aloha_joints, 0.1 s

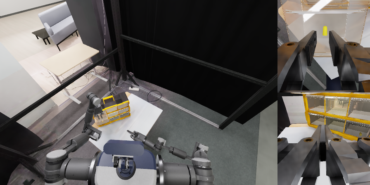R joints -68 66 21 -109 -6 23 36, 386 65 184, 53 81 -26, 84 -55 0, 0. L joints -130 -95 113 -111 -20 149 -64, 462 337 302, 0 2 -100, 42 -91 -2, 21. Camera -101 -67 1355, 65 4 -76, 5 -100 0
[-2.277, -1.659, 1.976, -1.934, -0.353, 2.602, -1.114, 0.28, -1.193, 1.155, 0.360, -1.900, -0.109, 0.401, 0.631, 0.00]

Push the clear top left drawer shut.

[-2.381, -1.679, 1.955, -1.912, -0.420, 2.661, -1.157, 0.30, -1.193, 1.155, 0.360, -1.900, -0.109, 0.401, 0.631, 0.00]
